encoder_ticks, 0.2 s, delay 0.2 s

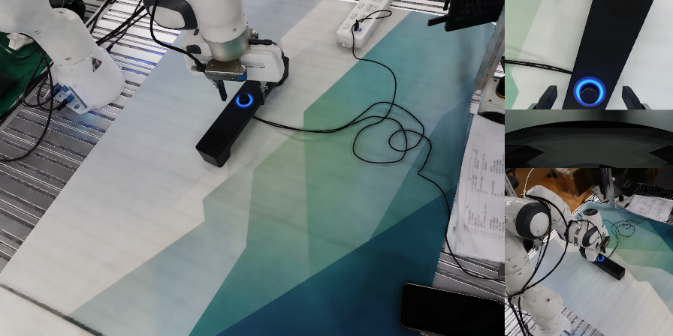R joints 10 6 -4 -148 1 154 128, 439 46 73, -1 0 -100, -98 -22 1, 80. Camera 850 -445 779, -37 40 -84, 88 45 -17
2164,2119,2004,360,2056,3798,3501,80

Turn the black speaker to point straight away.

2175,2095,1997,354,2060,3781,3673,81
